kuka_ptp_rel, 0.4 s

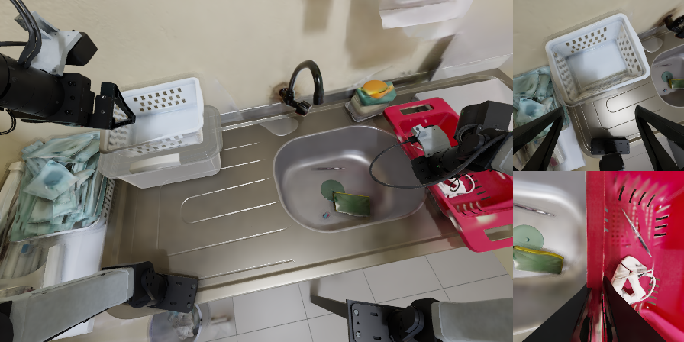R joints -14 99 59 -26 4 -36, 371 -379 206, 38 -16 -91, 30 -91 29, 12. L joints 12 77 99 -85 5 12, 269 321 466, 47 1 -88, -1 -100 -2, 98. Camera 49 3 716, 47 11 -87, 13 -99 -6

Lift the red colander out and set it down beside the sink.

R: PTP_REL {A1 0.08, A2 0.14, A3 0.62, A4 -0.92, A5 0.03, A6 0.09}
R: GRIP(43.8)
